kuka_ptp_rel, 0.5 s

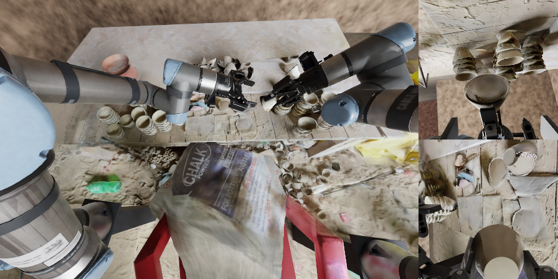R joints -58 -113 -109 -24 132 34, 509 -133 153, -9 73 -68, 9 -67 -73, 55. L joints -112 -126 -104 9 37 -138, 513 -68 184, 13 -91 -38, 99 8 13, 88. Camera 138 39 584, 40 10 -91, 11 -99 -6

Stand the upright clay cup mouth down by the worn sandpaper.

R: PTP_REL {A1 4.11, A2 2.16, A3 0.55, A4 -8.70, A5 -11.70, A6 -0.14}
R: GRIP(15.6)
L: PTP_REL {A1 -0.26, A2 1.26, A3 -1.36, A4 0.83, A5 2.28, A6 12.78}
